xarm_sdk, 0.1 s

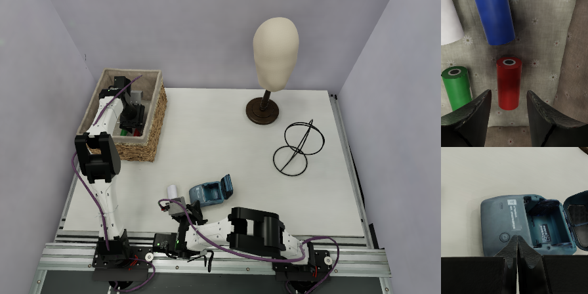R 183 61 57, 98 -3 -20, 6 -90 44, 0. L 496 338 59, 29 -1 -96, -4 -100 0, 38. Camera -134 -28 991, 51 1 -86, 2 -100 0
right.set_servo_cartesian([182.8, 61.2, 56.6, 114.1, -61.2, 66.8])
right.set_gripper_position(0)
left.set_servo_cartesian([495.5, 338.5, 59.4, -179.9, -17.0, -2.4])
left.set_gripper_position(337)

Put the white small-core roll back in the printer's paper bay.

right.set_servo_cartesian([178.3, 56.4, 27.5, 123.6, -57.0, 58.6])
left.set_servo_cartesian([497.1, 338.3, 66.3, -179.9, -17.4, -2.4])
left.set_gripper_position(350)
